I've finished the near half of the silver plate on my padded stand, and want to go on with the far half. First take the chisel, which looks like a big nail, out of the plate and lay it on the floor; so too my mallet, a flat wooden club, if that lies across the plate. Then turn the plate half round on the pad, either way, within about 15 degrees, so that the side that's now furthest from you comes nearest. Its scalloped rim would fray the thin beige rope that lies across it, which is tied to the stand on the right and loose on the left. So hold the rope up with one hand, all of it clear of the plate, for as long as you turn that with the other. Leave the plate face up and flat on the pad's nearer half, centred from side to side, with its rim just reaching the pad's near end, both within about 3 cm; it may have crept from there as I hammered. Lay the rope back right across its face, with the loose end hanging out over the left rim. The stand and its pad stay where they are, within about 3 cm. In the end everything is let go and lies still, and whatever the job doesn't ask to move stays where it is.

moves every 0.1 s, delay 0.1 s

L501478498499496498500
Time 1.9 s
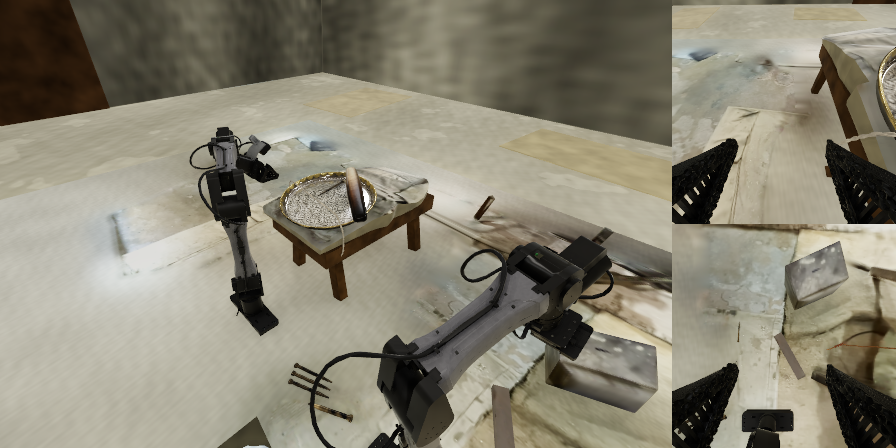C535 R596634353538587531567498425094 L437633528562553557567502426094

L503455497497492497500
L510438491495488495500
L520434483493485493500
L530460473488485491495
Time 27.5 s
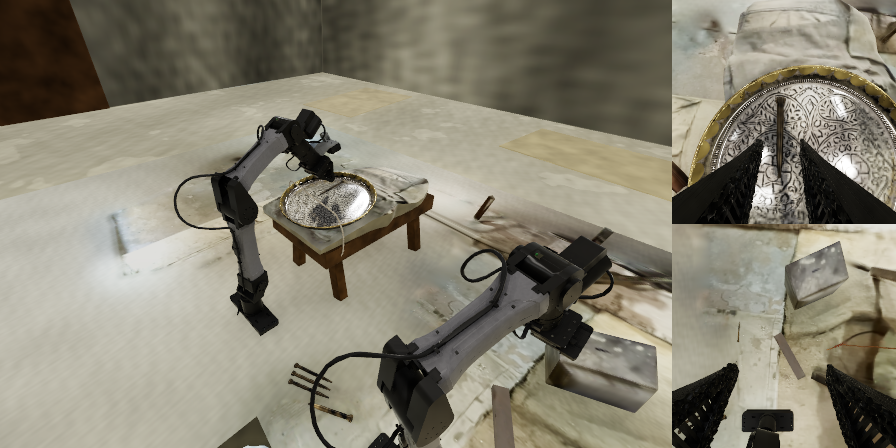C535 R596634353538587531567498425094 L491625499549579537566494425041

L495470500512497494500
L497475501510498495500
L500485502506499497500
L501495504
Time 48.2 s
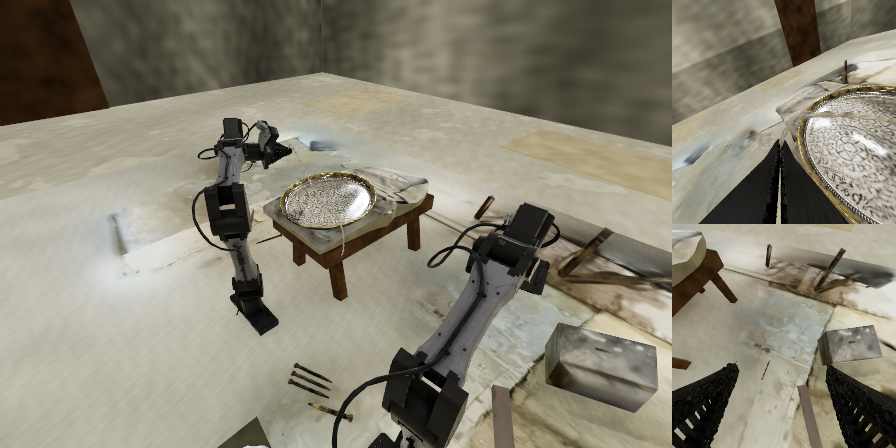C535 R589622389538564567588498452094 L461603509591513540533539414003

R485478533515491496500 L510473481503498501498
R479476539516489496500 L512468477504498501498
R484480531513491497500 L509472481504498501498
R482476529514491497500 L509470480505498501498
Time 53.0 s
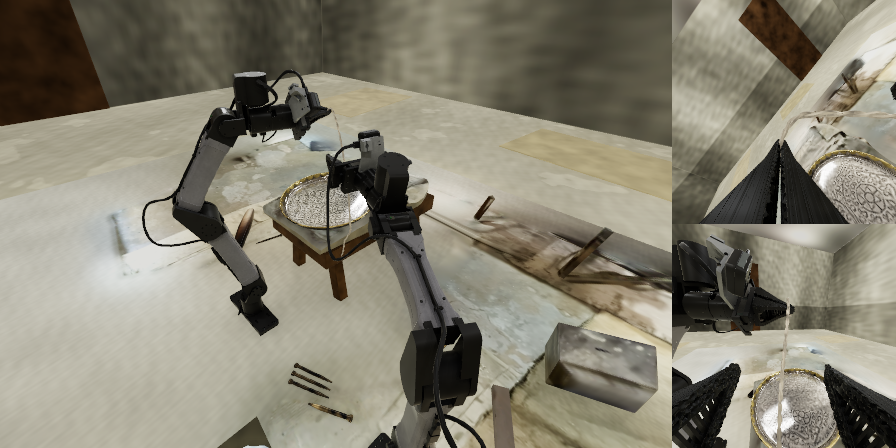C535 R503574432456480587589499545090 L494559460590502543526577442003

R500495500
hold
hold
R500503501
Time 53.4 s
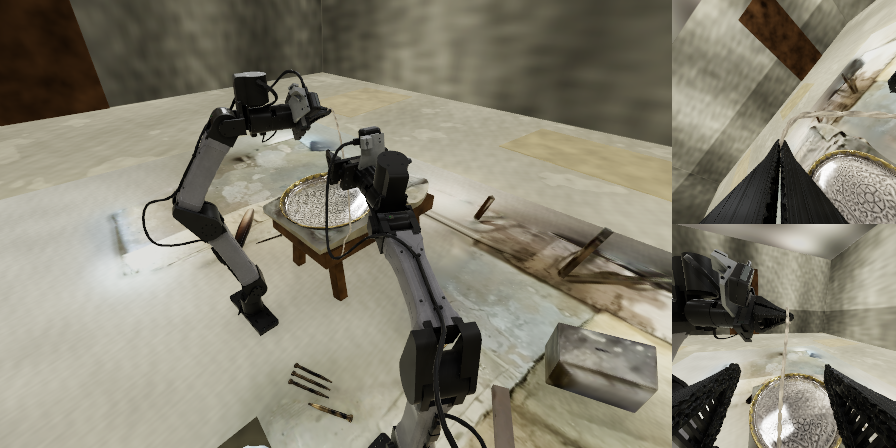C535 R503572432457477587590499544090 L494559460590502543526577442003

R500503501
R500503501
R500503501
R500503501
R500503501
R500503501
R500503501
R500503501
R500503501
R500503501
R500503501
R500503501
R500503501
R496501511499500499480
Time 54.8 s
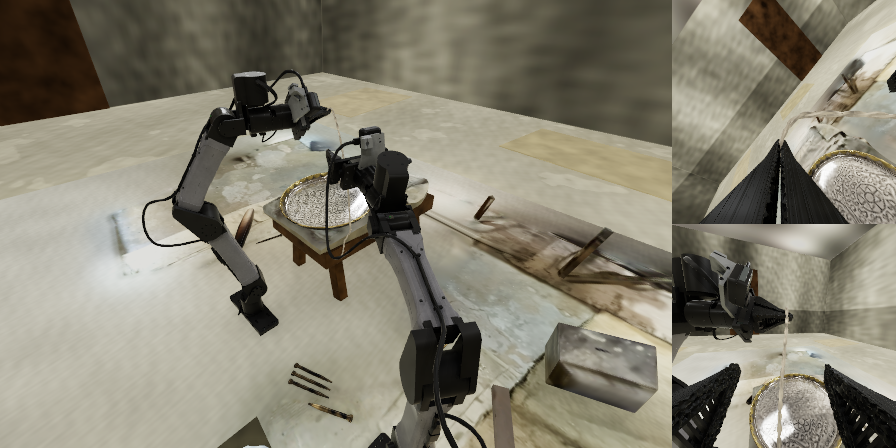C535 R503572432457477587590500544090 L494559460590502543526577442003

R492501520498500499480
R490498524499500499489
R492495514
R494490507501500499487
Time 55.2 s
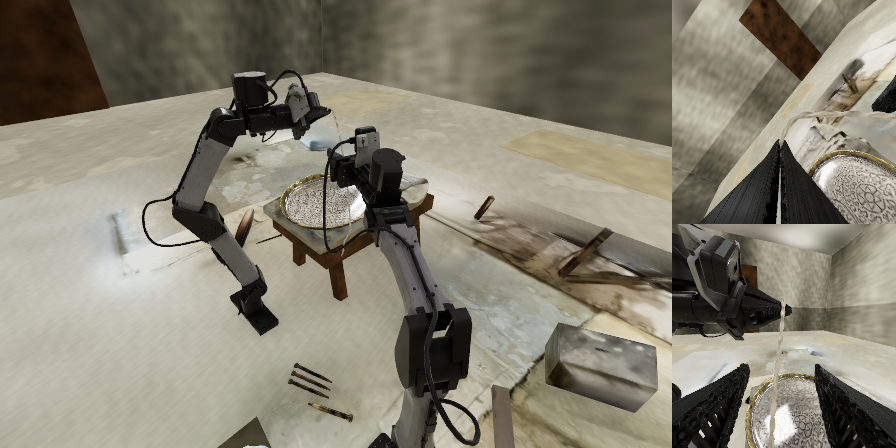C535 R500575440456480588589501545070 L494559460590502543526577442003

R495485504502500499488
R495484505502501499493
R494490506
R494494506
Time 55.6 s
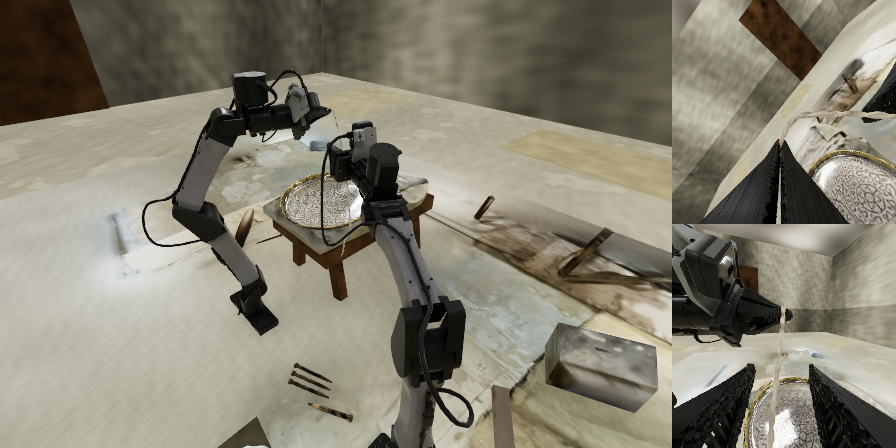C535 R499572442456478587589500545058 L494559460590502543526577442003

R495494506
R496494504
R498493502
R498494500
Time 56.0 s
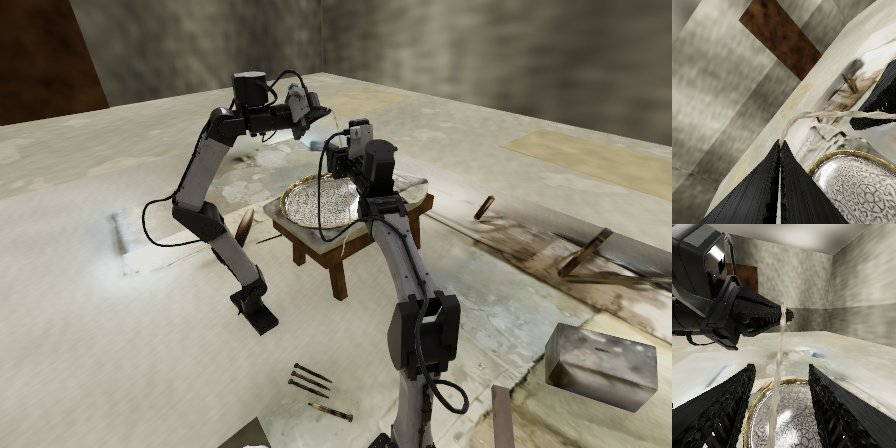C535 R498572445456479587589501545058 L494559460590502543526577442003

R498493500
R498494499
R498494499
R498495499
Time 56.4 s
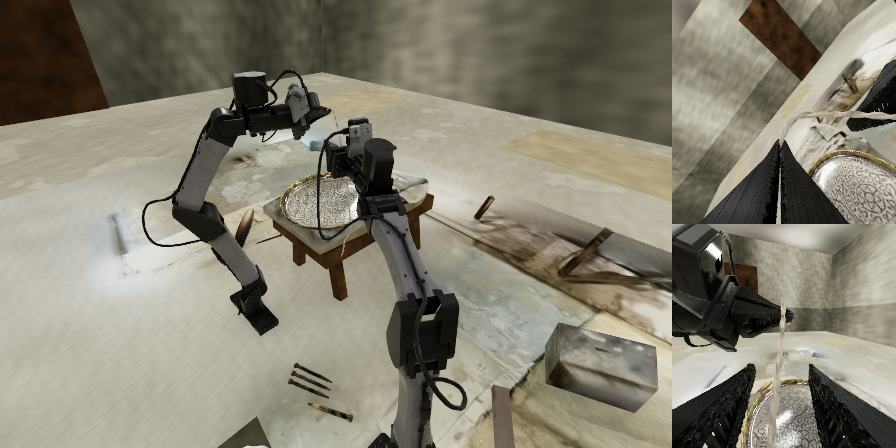C535 R497572445456479587589501545058 L494559460590502543526577442003

R499494499501501499460
R499494498501501499460
R499494498501500499461
R499494498501500499480
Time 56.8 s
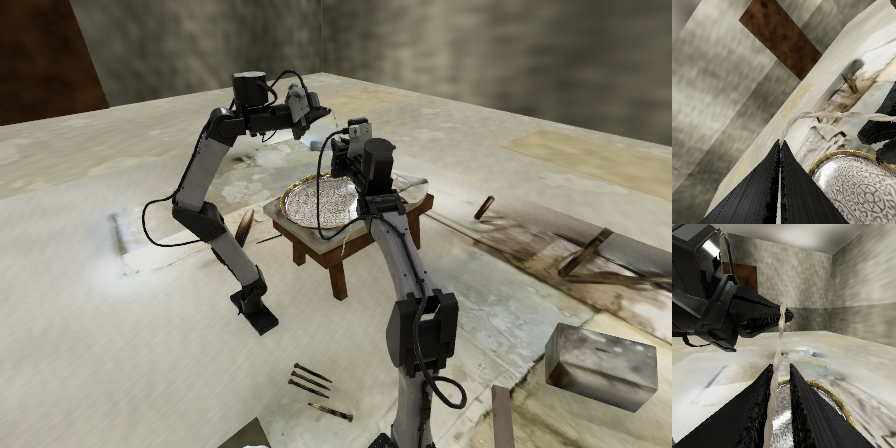C535 R497571445456478587589501545006 L494559460590502543526577442003

R499496499500500499494
R499499500
hold
hold
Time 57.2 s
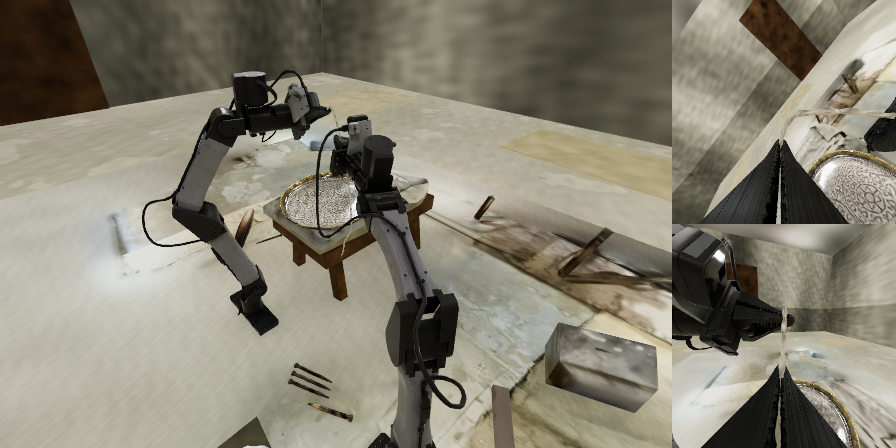C535 R497570445456478587589500545002 L494559460590501543527577442003

hold
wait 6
L501500500500500500538
L501500501500500500538
L501500501500500500525
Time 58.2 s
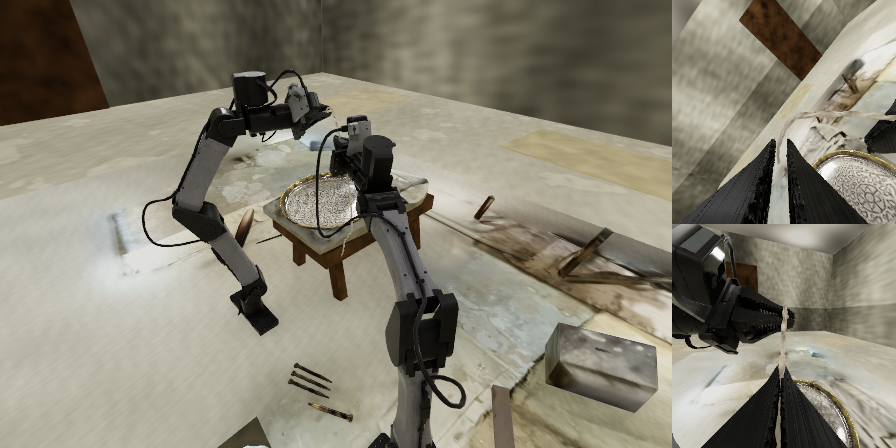C535 R497571445456479587589500545002 L494559460590501543527577442039

hold
hold
hold
L487504497
L473508492
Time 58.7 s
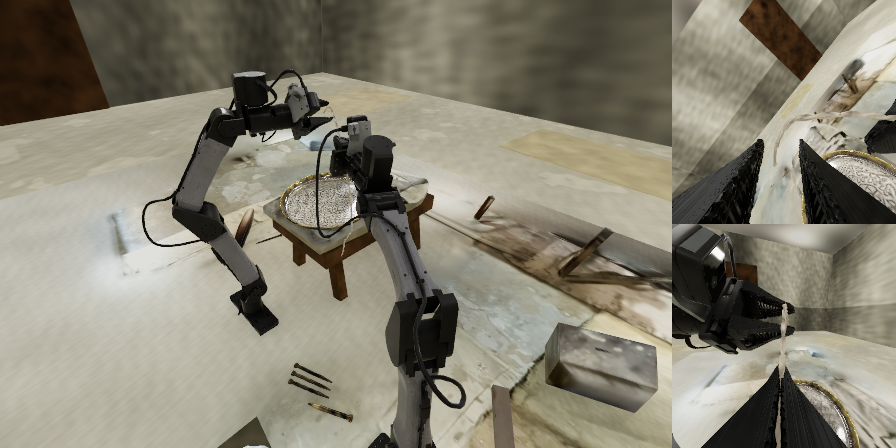C535 R497571445456479587589500545002 L494559460590501543527577442039

L474509492
L476515494492498499505
L484526500485496500505
L494537509477493501500
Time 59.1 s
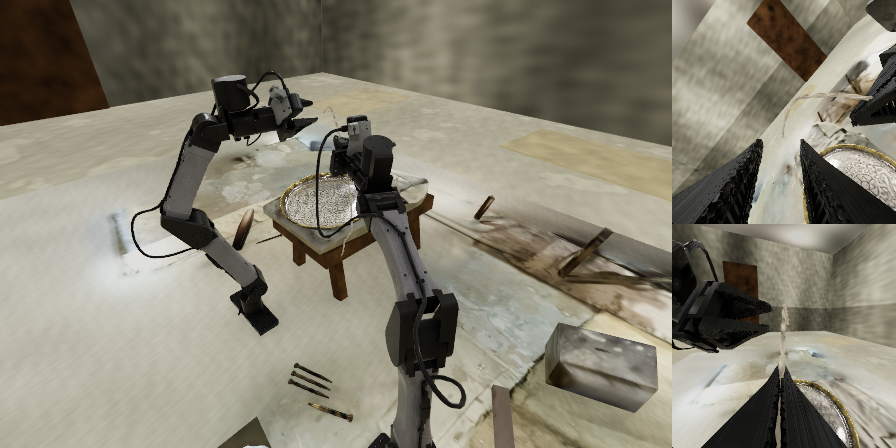C535 R497571445456479587589500545002 L483559456589497545532574441044

L498541514474491501500
L500541518472488500500
L498540519472486499500
L494538519473484498500
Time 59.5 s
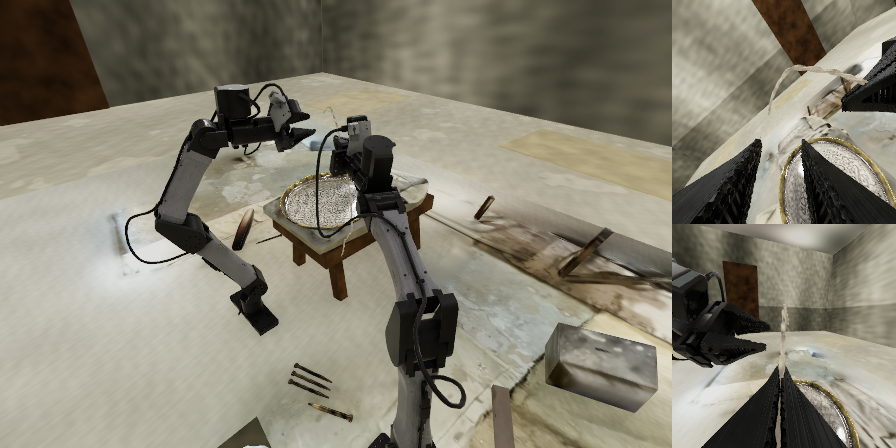C535 R497571445456479587589500545002 L483569460586509551537558428044

L493538519473484498500
L489538517474483496500
L488538515475483496500
L487539515475481496496
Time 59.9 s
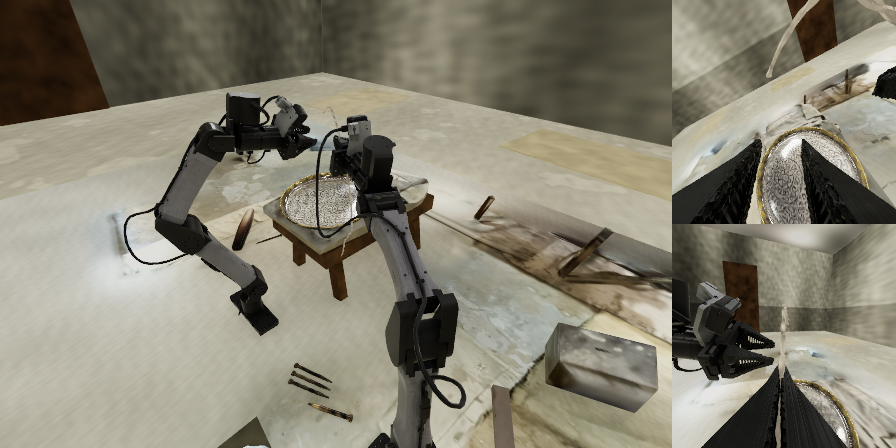C535 R497571445456479587589500545002 L481579464579519558549538422044

L487537515476480495500
L486538515477479495500
L485539514478479495500
L483538513479479494500
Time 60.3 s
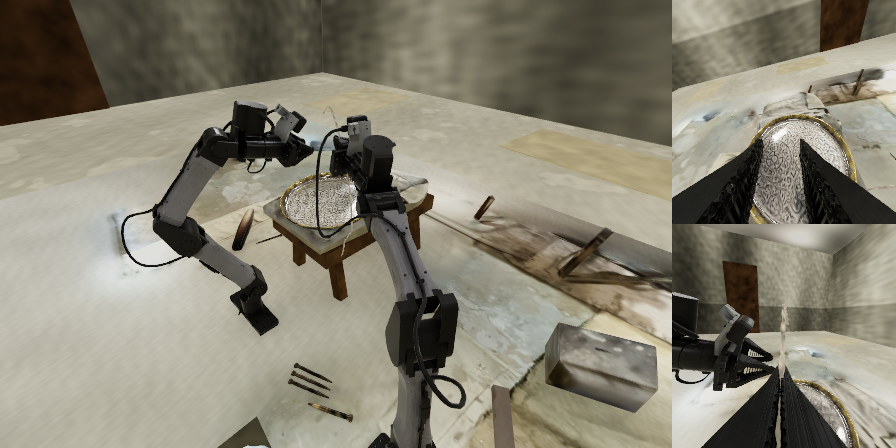C535 R497571445456479587589500545002 L478588468569528567565518426041

L482538512480478493500
L480537512481477493500
L479537512482476493500
L479536511484476493495
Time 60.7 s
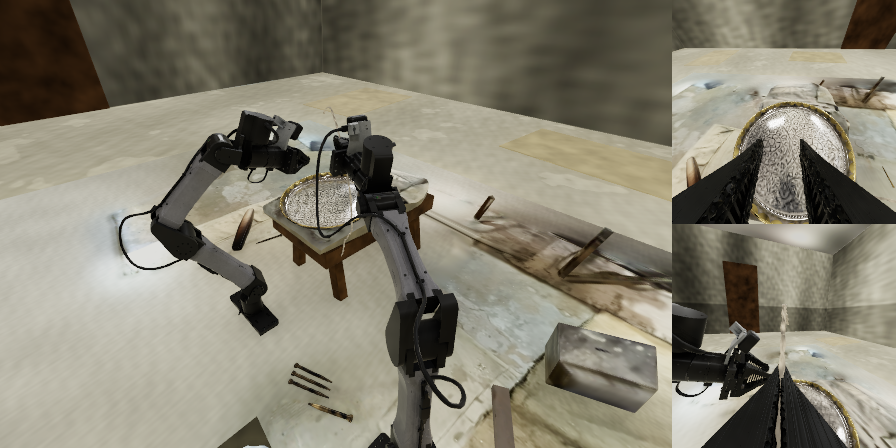C535 R497571445456479587589500545002 L473597471558536573579499438041

L478537510485475493495
L476536509486475492500
L474535510488474492500
L472534509490473491500
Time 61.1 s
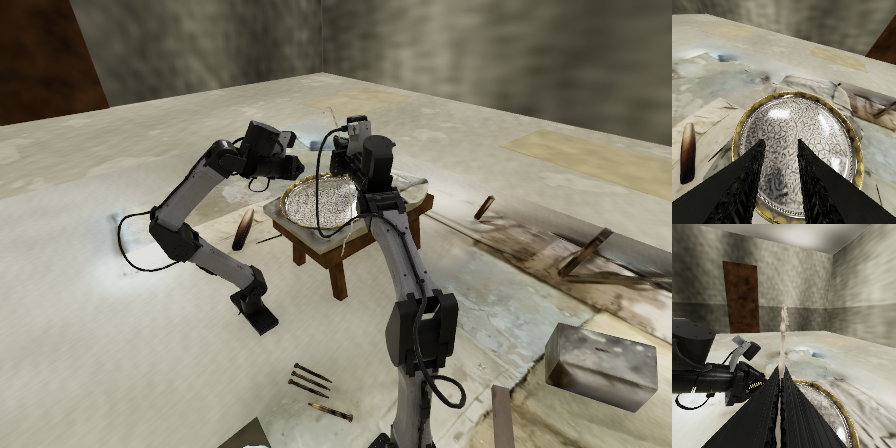C535 R497571445456479587589500545002 L469606473545542579589484458036

L471532509491472491500
L471531508493472491500
L470530508494472491500
L469530507496472491495
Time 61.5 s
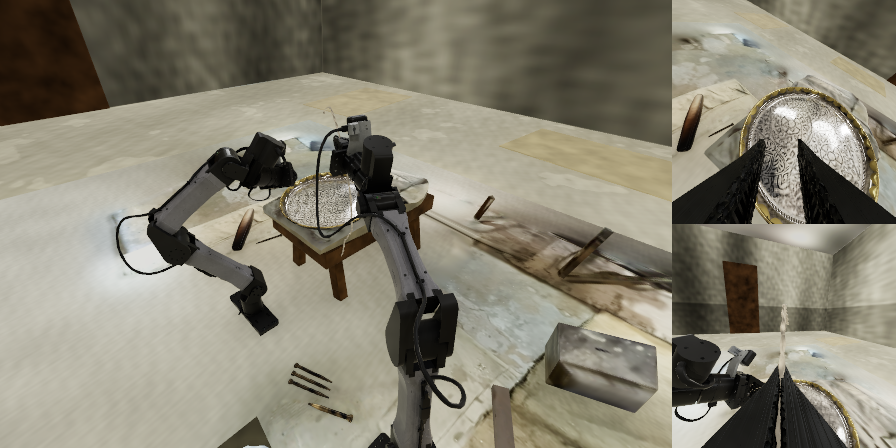C535 R497571445456479587589500545002 L462614475531544584593469482036

L469528506498473491495
L474521504500479494500
L479519504501485498500
L484519503501489500500
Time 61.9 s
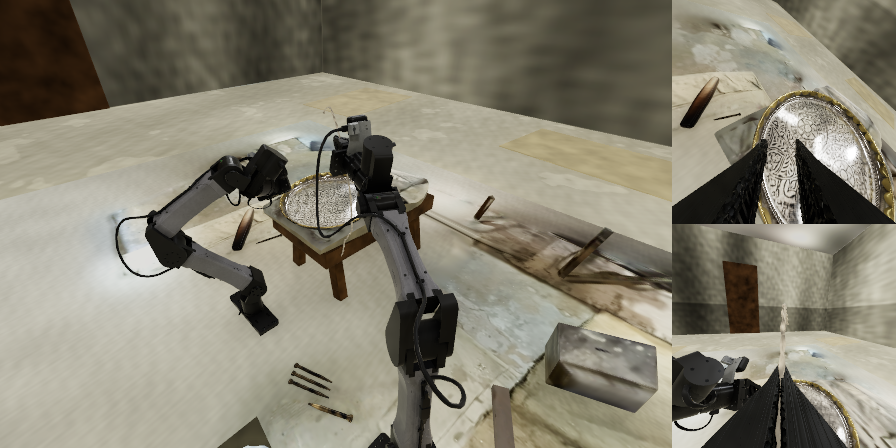C535 R497571445456479587589500545002 L456620476519544588591458501032

L487520503501491502500
L491516503501493502500
L492513504502494502500
L493511504502494502500
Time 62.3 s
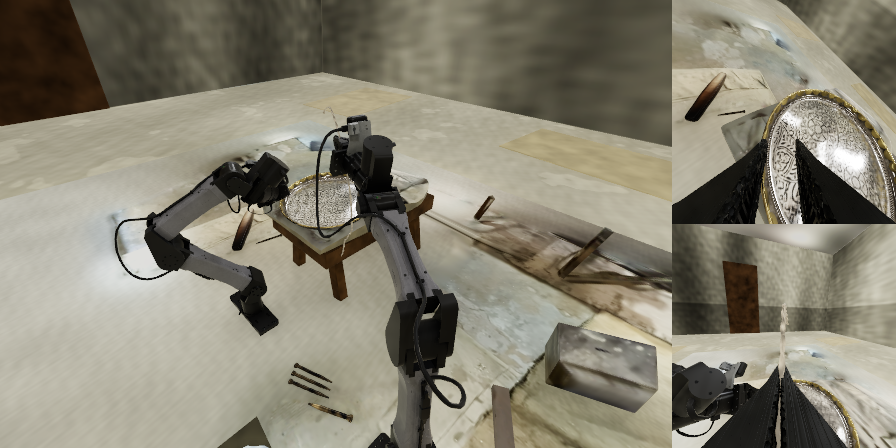C535 R497571445456479587589500545002 L455625476515545588590458506032

L493511504503494501500
L493510504503494501500
L494508504503495501500
L494503503503495501500
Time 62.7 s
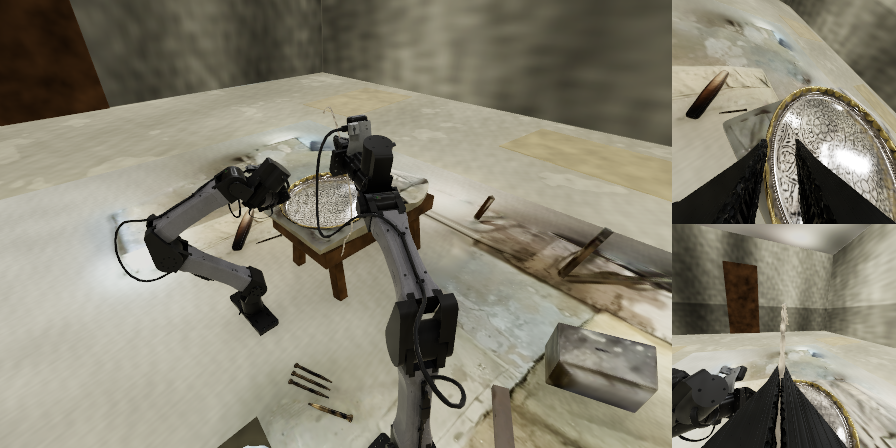C535 R497571445456479587589500545002 L454628476514545588590457508032

L495501503503496501500
L495501503503496502500
L495502503502497503500
L495502503502497503500
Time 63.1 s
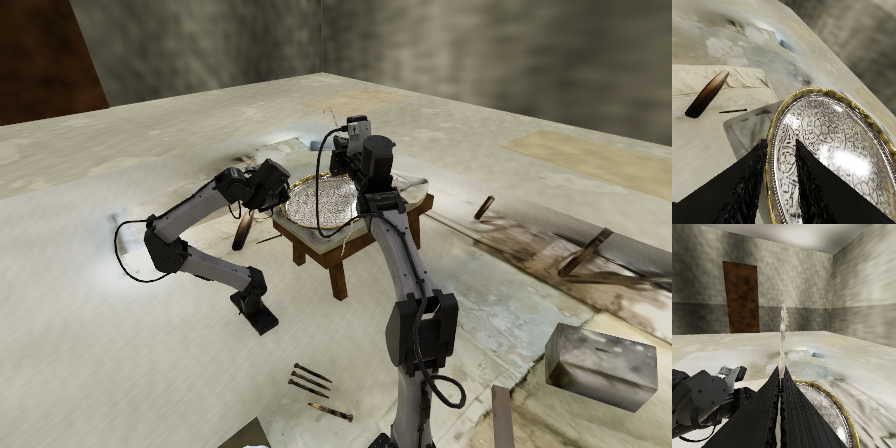C535 R497571445456479587589500545002 L454628477513544589590456509032

L496502502502497502500
L497501502501498502500
L498500501
hold
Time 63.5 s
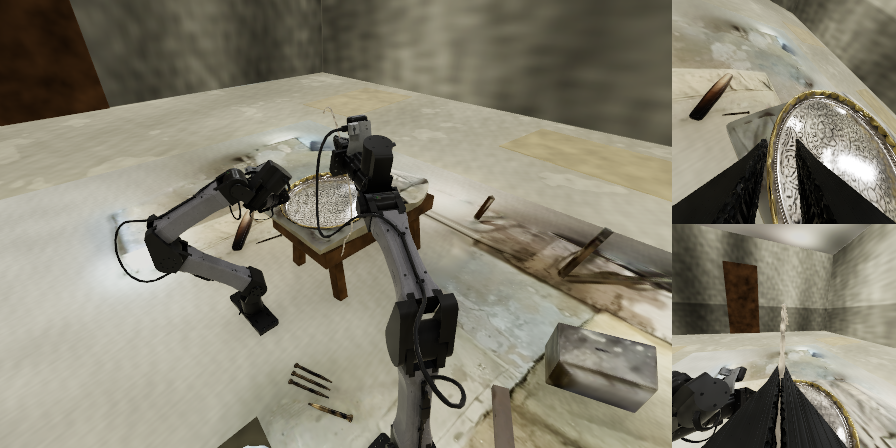C535 R497571445456479587589500545002 L453629477510543590590458510032

hold
hold
L499509503
L498518505500500500500
L500527505
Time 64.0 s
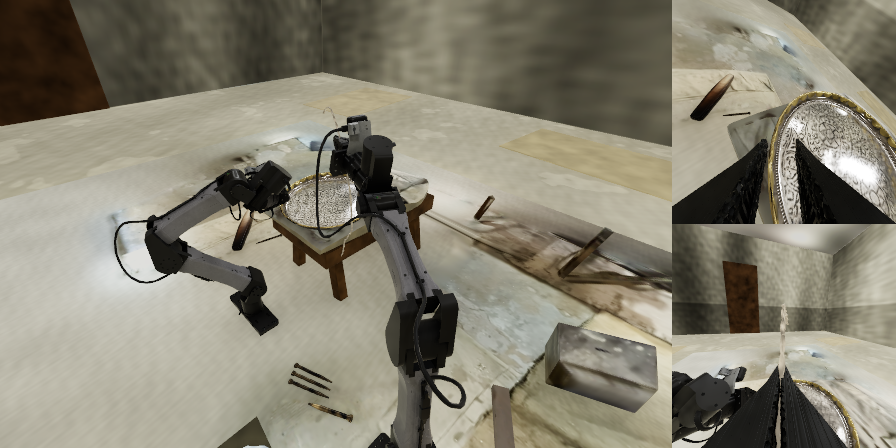C535 R497571445456479587589500545002 L452630478508543590590458512032

L507527503500504499500
L511519502500505499500
L511512502500505498500
L509508501500504498500
